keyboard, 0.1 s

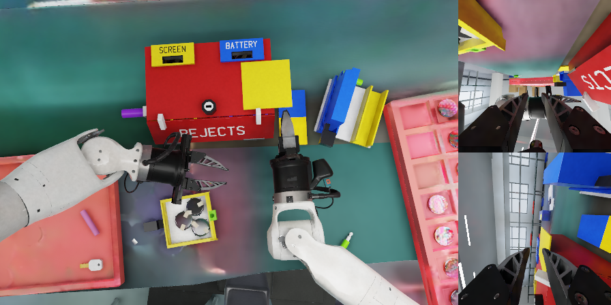R 74 726 141, -6 7 100, 7 100 -7, 24. L -56 767 21, 93 35 -12, 13 -1 99, 26. Camera 868, -5 99 9, 100 5 0

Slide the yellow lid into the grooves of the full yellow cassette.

R> d1 i1 j1 x1
